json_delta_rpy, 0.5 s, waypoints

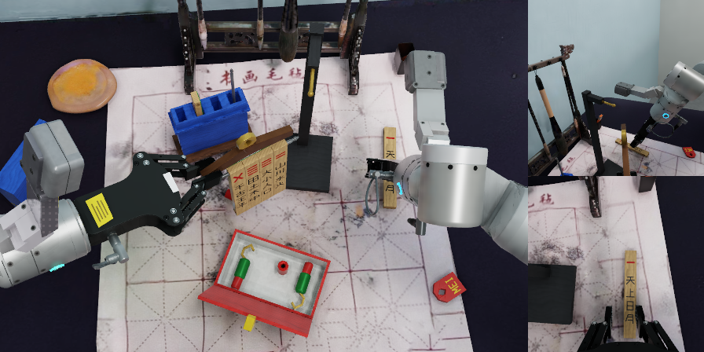R 507 -145 57, 49 -2 -87, -10 -99 -3, 27. L 427 92 244, 44 -87 -23, -90 -45 -1, 8. Camera 164 52 808, 41 -3 -91, -6 -100 0

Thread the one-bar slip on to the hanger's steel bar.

{"right": {"position": {"x": 8.6, "y": -9.3, "z": -7.0}, "rotation": {"roll": -1.0, "pitch": 6.4, "yaw": -2.5}}, "left": {"position": {"x": -0.4, "y": -0.3, "z": 0.1}, "rotation": {"roll": 0.0, "pitch": 0.0, "yaw": -0.1}, "grip": 0.00}}
